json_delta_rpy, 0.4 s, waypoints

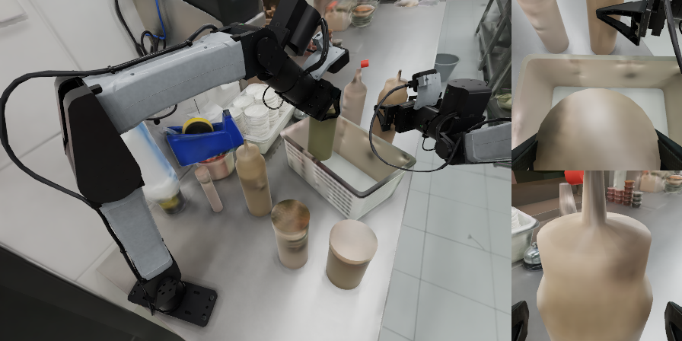R 557 -133 160, 85 50 -17, 51 -86 -1, 97. L 398 40 248, 53 -43 -73, -64 -77 0, 66. Camera -80 4 549, 63 31 -71, 29 -95 -15

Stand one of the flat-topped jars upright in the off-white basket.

{"right": {"position": {"x": 10.1, "y": 5.9, "z": 4.6}, "rotation": {"roll": 0.2, "pitch": -1.8, "yaw": 0.0}, "grip": 1.00}, "left": {"position": {"x": 4.7, "y": -3.2, "z": -58.5}, "rotation": {"roll": -0.4, "pitch": -0.3, "yaw": 0.4}, "grip": 0.26}}
